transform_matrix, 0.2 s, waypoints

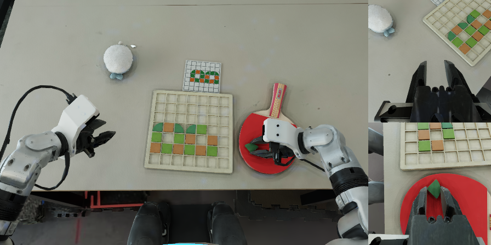R 280 -178 27, 13 70 -70, 99 -16 2, 23. L 318 180 86, 51 -54 -68, -72 -70 1, 33. Camera 89 3 678, 38 -1 -93, -2 -100 0
right matrix: 0.098 0.986 0.133 0.280 0.694 -0.164 0.701 -0.178 0.713 0.024 -0.700 0.027; gripper: 0.023
left matrix: 0.478 -0.718 0.506 0.318 -0.478 -0.696 -0.536 0.180 0.737 0.014 -0.676 0.086; gripper: 0.033

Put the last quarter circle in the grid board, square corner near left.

right matrix: 0.142 0.979 0.147 0.282 0.704 -0.205 0.680 -0.169 0.696 0.007 -0.718 0.042; gripper: 0.011
left matrix: 0.476 -0.719 0.506 0.318 -0.480 -0.695 -0.535 0.180 0.737 0.012 -0.676 0.086
